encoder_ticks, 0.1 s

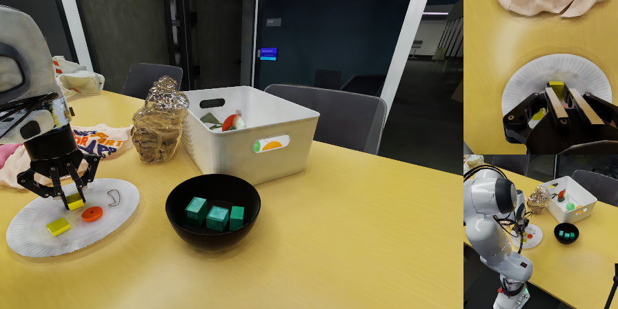R joints -2 -11 27 -160 11 151 125, 348 147 17, 0 0 -100, 94 -35 0, 26. Camera 170 -333 332, 78 42 -47, 48 -88 1
2026,1924,2354,226,2168,3766,3473,26

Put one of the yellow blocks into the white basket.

2036,1885,2350,219,2188,3730,3472,0
